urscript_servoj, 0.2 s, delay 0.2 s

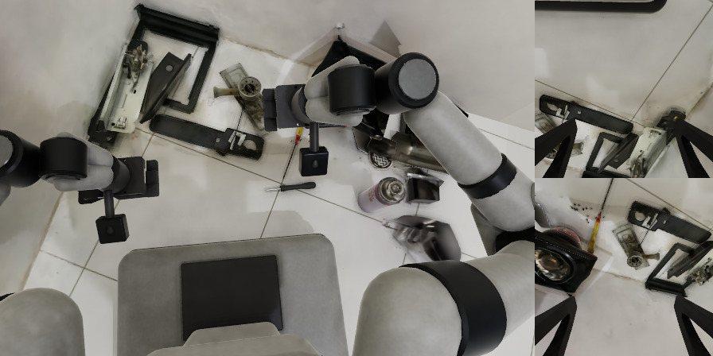R joints -25 62 -15 -138 -30 -48 -91, 398 -141 380, 30 3 -95, -2 100 2, 89. L joints -3 73 -6 -142 -24 -50 -91, 303 180 276, -1 -3 -100, -3 100 -3, 89. Camera 142 -18 937, 24 -10 -97, -9 -99 8
servoj([-0.4388, 1.0903, -0.2626, -2.4023, -0.5222, -0.8312, -1.5937]) # right
rq_move(3) # right
servoj([-0.0483, 1.2786, -0.1080, -2.4732, -0.4123, -0.8660, -1.5925]) # left
rq_move(2) # left

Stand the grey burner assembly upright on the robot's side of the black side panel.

servoj([-0.4100, 1.0132, -0.2556, -2.3335, -0.4883, -0.7267, -1.4774]) # right
